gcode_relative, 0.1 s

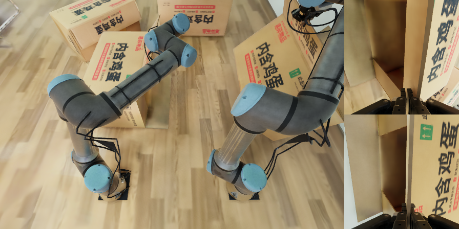R 561 -572 593, 21 -38 -90, 7 92 -37, 6. L 662 112 410, 50 47 -72, 4 82 57, 5. Camera -182 -3 1037, 53 2 -85, 0 -100 -2

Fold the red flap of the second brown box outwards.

T1 G91 G1 X0.0 Y0.0 Z0.0 A0.0 B0.0 C0.0 S0.3
T2 G91 G1 X-0.7 Y4.8 Z23.0 A-3.2 B0.3 C0.0 S0.2
